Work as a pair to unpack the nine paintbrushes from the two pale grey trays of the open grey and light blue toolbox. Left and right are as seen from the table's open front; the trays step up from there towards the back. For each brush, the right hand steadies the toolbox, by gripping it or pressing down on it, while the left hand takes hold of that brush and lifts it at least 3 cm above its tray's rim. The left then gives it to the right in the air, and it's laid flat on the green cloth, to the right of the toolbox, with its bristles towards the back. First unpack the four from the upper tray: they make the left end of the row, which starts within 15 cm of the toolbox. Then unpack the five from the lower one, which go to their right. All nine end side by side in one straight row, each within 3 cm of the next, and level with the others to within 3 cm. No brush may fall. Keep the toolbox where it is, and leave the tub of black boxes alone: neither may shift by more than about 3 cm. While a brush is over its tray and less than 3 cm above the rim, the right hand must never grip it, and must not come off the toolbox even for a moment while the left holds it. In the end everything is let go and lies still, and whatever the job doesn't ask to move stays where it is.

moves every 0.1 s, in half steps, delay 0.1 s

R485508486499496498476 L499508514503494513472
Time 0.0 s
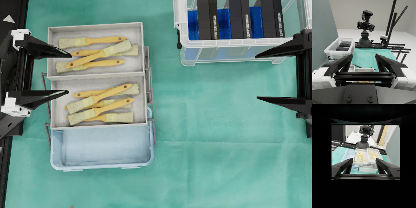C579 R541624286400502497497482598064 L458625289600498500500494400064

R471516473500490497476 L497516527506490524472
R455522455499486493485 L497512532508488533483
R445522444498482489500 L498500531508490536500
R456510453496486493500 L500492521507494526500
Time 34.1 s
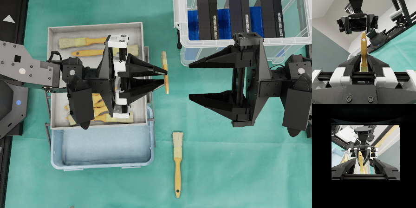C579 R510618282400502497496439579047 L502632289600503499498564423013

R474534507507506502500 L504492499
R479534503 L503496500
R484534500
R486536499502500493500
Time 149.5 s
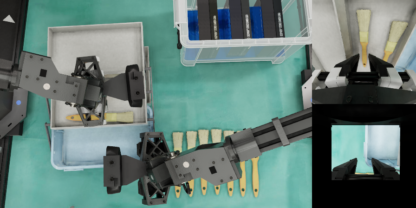C579 R486683246463593499494499600039 L459678292496598521510521403025

R473490505498500510500
R477488504497500508500
R478490506497502508500
R481490506497502508500
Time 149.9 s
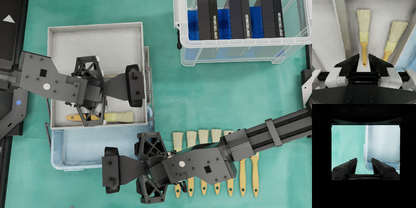C579 R484686246462592498493499600039 L459678292496598521510521403025

R480490507498502507500
R483494507498502507500
R484490506498502507500
R484484509498502507500
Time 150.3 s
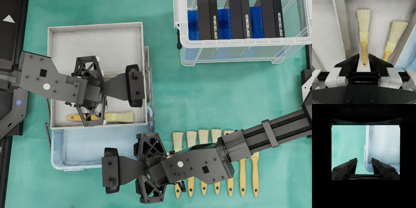C579 R484688246462592498492499600039 L459678292496598521510521403025

R487484509498502507500
R487482509497504505500
R487480509497504505500
R487482509498504504500
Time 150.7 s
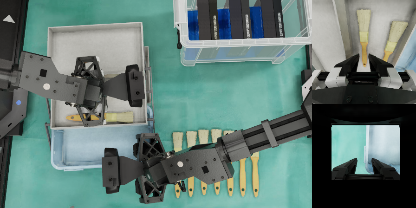C579 R483688246461592498492499600039 L459678292496598521510521403025

R490482506
R489482502
R492484499
R493486498
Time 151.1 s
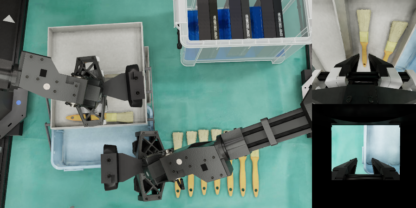C579 R483688247461592498494499600039 L459678292496598521510521403025

R496490498
R497492500
R500494500
R499492498
R499494498
R499494498
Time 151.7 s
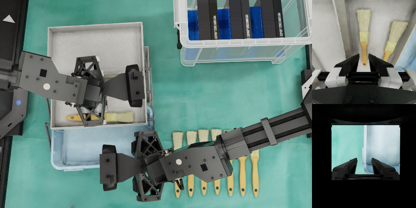C579 R482687247460592498494499600039 L459678292496598521510521403025

hold
hold
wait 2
R500502500500500500468 L501512502
R500500500500500500468 L503524503
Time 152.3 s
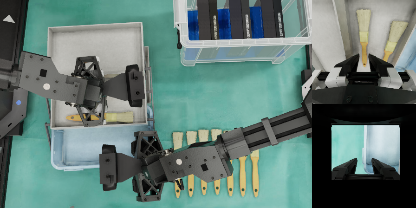C579 R482686247460591498494500600033 L459678292496598520510521403025

R500500500500500500480 L502526506
L500522506
L500512503
L500510503
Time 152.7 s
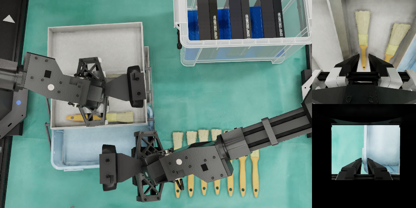C579 R482686247460591498494500600011 L459681293497598520510520403024

L500510497492496499500
L499510493483492499500
L499512490477492499500
L498512489476492497500
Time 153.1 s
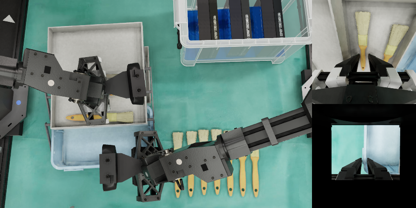C579 R482686247460591498494500600011 L460681292497599515513515402023

L498510491483494499500
L496510498493496501500
L496508501497498503483
L494508502500500503483
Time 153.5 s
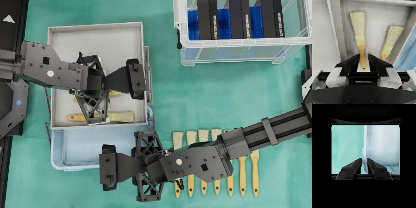C579 R482686247460591498494500600011 L460682290499600506516506401019

L495508504500500503491
L495508504500502503494
L495508504500502503494
L494508505500500503495
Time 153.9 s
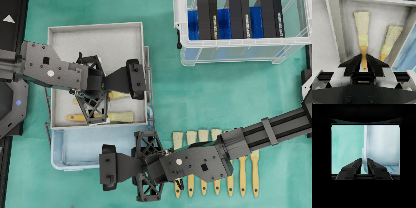C579 R482686247460591498494500600011 L460682290499600505516505401012

L494488502
L494466502
L498436501500498497490
L511412498501498489490
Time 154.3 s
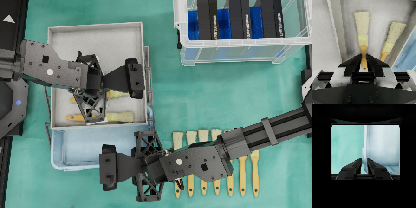C579 R482686247460591498494500600011 L458680290496600505516506402012

L516408497501498486490
L519406497499494477490
L521402497498492467490
L520416496498492467490
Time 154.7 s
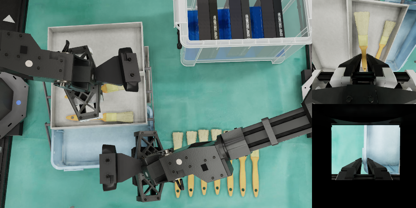C579 R482686247460591498494499600011 L459667291503600506519505402012

L524418497497490463490
L530414495494488457490
R500500500500500500530 L536412495493488453490
R500500500500500500530 L537414497493488450490
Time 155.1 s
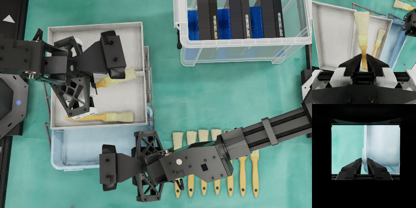C579 R482686247460591498494499600015 L462655290522597505525499403012

R513476502498500504521 L540422497492488451490
R525452507495500507500 L539430495492488451490
R536436514486504515500 L536446495491490457490
R543436521479508521500 L536454495491492460490
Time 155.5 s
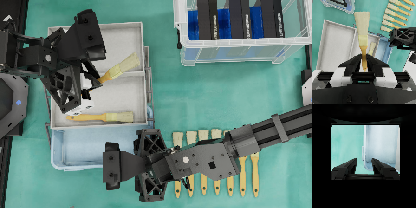C579 R484680247456590496494501600039 L468643290548588503531487406012

R535454522480508517500 L529464496493494468490
R536458529479510519508 L529468496493494468490
R542460532479512519508 L534468496491492465490
R535464531482510519505 L530472498492494470490
